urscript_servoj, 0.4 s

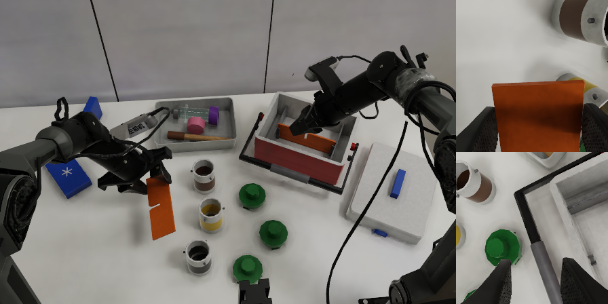R joints 3 96 -68 39 55 -53, 363 -176 194, 23 54 -81, 62 -72 -31, 30. L joints -14 100 -57 -35 46 4, 308 132 114, 5 -46 -89, 7 -88 46, 51. Camera -211 34 919, 58 -6 -81, -10 -99 0
servoj([0.0563, 1.6803, -1.1859, 0.6845, 0.9605, -0.9291]) # right
rq_move(179) # right
servoj([-0.2424, 1.7434, -0.9916, -0.6155, 0.7945, 0.0701]) # left
rq_move(125) # left

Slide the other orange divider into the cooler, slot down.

servoj([0.2072, 1.5099, -1.1013, 0.7119, 0.9582, -0.5754]) # right
rq_move(180) # right
servoj([-0.2857, 1.7049, -1.0227, -0.9163, 0.8230, 0.1800]) # left
rq_move(227) # left
